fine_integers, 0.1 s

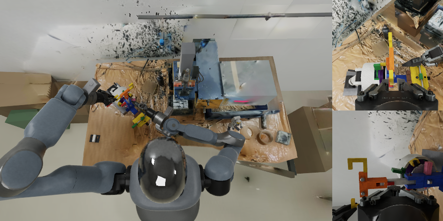R 439 194 257, 59 79 -15, -10 -11 -99, 0. L 419 271 352, 37 -32 -87, -73 -68 -5, 19. Camera -16 -15 1283, 36 1 -93, -1 -100 -1
43851,19422,25729,-16511,5576,-4605,0,41874,27119,35229,26539,-11716,7241,1860

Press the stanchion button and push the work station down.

44179,19948,25525,-16496,5618,-4602,0,41880,27124,35230,26537,-11712,7238,1975
